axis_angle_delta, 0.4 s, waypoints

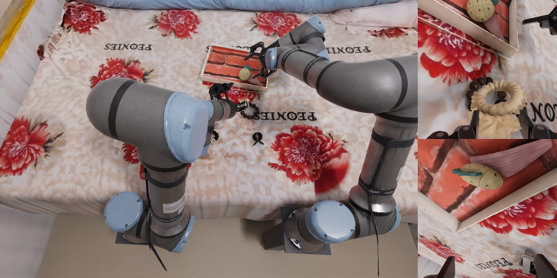R 651 -97 132, -7 72 -69, -81 -44 -38, 87. L 465 -63 96, 54 -52 -67, -6 -81 58, 47. Camera -124 43 932, 46 2 -89, 5 -100 0

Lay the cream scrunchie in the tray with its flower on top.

right position: -1.8 -1.1 1.6; rotation: 0.98 0.09 0.15 20.1; gripper: 8.8
left position: 8.0 0.9 3.5; rotation: -0.65 0.55 0.53 42.8; gripper: 3.4
